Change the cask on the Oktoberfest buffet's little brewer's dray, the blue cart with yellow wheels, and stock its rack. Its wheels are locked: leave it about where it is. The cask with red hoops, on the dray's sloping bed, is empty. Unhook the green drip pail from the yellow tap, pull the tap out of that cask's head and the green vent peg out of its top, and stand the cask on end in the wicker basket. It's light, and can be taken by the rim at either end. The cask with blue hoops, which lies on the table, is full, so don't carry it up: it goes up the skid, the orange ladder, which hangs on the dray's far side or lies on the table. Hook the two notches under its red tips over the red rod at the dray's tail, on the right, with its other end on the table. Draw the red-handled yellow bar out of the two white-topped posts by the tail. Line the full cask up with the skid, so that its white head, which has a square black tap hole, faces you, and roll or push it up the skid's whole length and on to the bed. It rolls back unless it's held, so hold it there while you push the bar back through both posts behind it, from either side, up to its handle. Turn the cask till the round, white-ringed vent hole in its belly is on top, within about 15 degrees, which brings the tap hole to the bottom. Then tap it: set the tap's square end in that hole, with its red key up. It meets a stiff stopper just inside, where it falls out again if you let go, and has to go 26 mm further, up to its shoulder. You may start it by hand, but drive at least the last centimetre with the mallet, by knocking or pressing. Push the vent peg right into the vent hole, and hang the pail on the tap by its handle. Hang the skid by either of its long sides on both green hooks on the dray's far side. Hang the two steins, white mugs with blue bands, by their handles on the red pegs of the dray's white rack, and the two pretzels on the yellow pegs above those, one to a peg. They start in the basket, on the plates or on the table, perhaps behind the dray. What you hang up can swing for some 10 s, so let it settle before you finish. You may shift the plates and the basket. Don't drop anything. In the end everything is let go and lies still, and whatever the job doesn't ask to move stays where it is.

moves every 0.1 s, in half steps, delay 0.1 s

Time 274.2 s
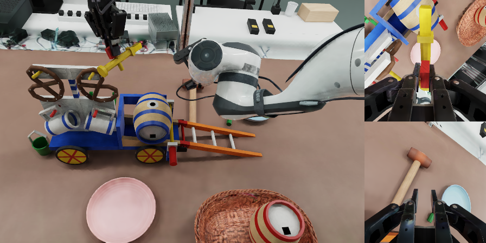C548 R535643428514576564584457532023e612550316 L472587375519592467577465446012e419517285

R471552558500526528500 L539542401502474524490
R470542546502518522500 L521532420502480518490
R470546546502518520500 L517536421502480518490
R470550548500520522500 L517540421505478516490
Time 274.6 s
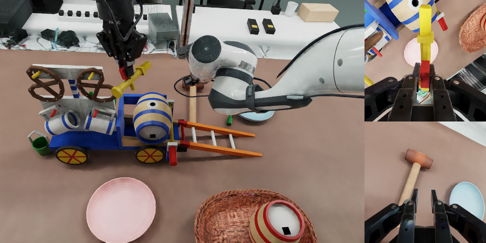C548 R535648434514579560591466523023e610555321 L478594365512594469585474455012e422516278

R469554551500524524500 L524548414504474518490
R470546548500520520500 L519540423503478514490
R471550550500520520500 L517544421503478512490
R471554550500522520500 L517548421503476510490
